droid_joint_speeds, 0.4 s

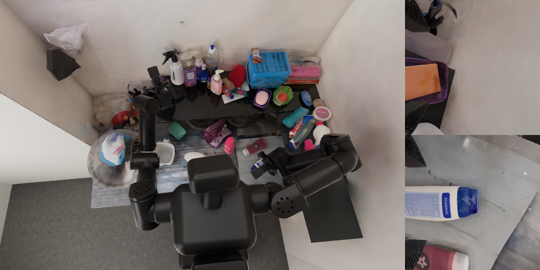R joints -117 -67 179 -136 6 43 17, 223 -357 67, 18 -5 -98, 88 46 14, 99. L joints -45 10 -9 -88 62 67 69, 671 247 325, 69 29 -66, 33 -94 -7, 97. Camera -34 20 1391, 34 -1 -94, -8 -100 -2

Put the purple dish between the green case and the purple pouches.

[0.00, 0.00, 0.00, 0.00, 0.00, 0.00, 0.00, 0.05, -0.15, -0.18, 0.28, 0.18, 0.09, 0.34, 0.02, 0.06]
